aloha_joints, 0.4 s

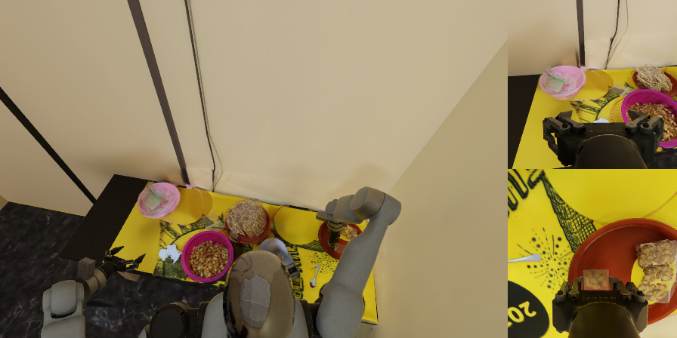R joints 51 63 -149 90 85 -30 -26, 394 -440 40, -15 -21 -97, 82 -57 0, 47. L joints 143 -53 -113 -121 -53 36 51, 294 470 289, 74 -29 -60, -34 -94 3, 102. Camera -116 23 1304, 63 -4 -77, -3 -100 2
[2.500, -0.931, -1.965, -2.111, -0.926, 0.621, 0.889, 1.00, 0.891, 1.094, -2.597, 1.571, 1.490, -0.519, -0.459, 0.46]

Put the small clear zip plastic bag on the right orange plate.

[2.500, -0.931, -1.965, -2.111, -0.926, 0.621, 0.889, 1.00, 0.829, 1.119, -2.604, 1.531, 1.532, -0.480, -0.438, 0.59]
